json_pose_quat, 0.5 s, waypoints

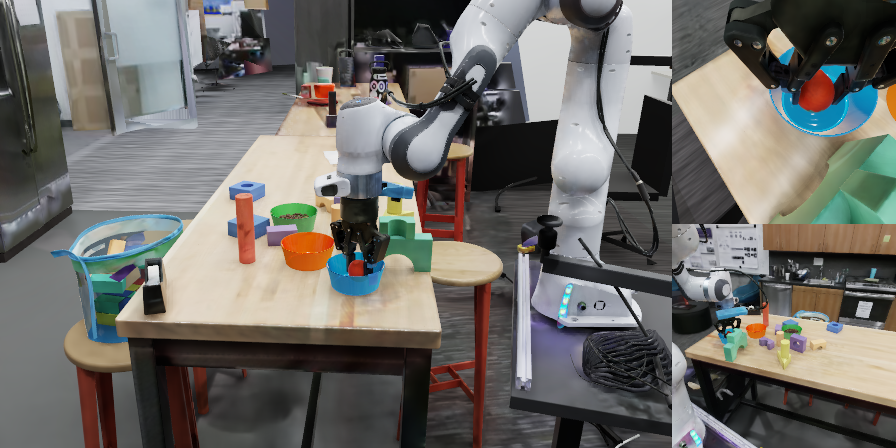R 420 183 36, -2 -1 -100, 87 -50 -2, 44. Camera 202 1276 569, 22 -91 -36, -97 -24 0
{"arm": {"position": [0.420, 0.183, 0.036], "rotation": [0.002, -0.865, -0.501, 0.011], "gripper": 0.044}}

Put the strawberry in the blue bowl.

{"arm": {"position": [0.427, 0.185, 0.027], "rotation": [-0.002, -0.866, -0.499, 0.001], "gripper": 0.004}}
